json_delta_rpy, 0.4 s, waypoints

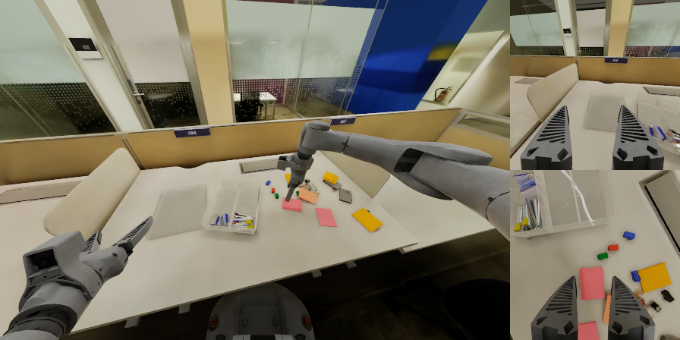R 560 -147 81, 6 10 -99, 96 -29 3, 84. L 285 412 234, 86 33 -39, 36 -93 0, 119. Base. Camera 56 27 631, 78 0 -62, 0 -100 0

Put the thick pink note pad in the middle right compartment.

{"right": {"position": {"x": -4.1, "y": -9.3, "z": -7.2}, "rotation": {"roll": -3.6, "pitch": 1.8, "yaw": 1.8}}, "left": {"position": {"x": 0.2, "y": -1.7, "z": -0.6}, "rotation": {"roll": 0.0, "pitch": 0.0, "yaw": -0.3}}, "base": {"forward": -0.1, "left": 0.0, "turn_left": 0.0}}
